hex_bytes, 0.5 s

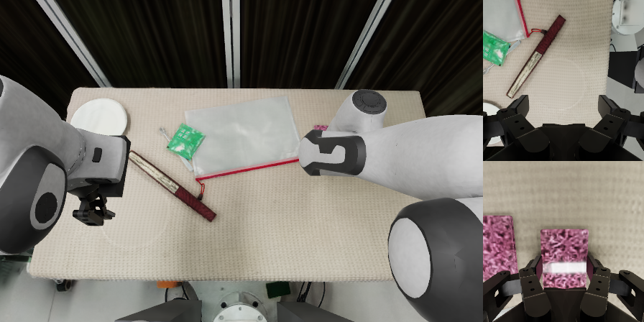R 261 847 333, 0 100 1, -3 1 -100, 54. L -248 566 154, 3 100 0, -1 0 -100, 85. Camera 864, 0 93 36, 100 0 0

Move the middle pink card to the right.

8098017FF80080080082D800800800800800800000
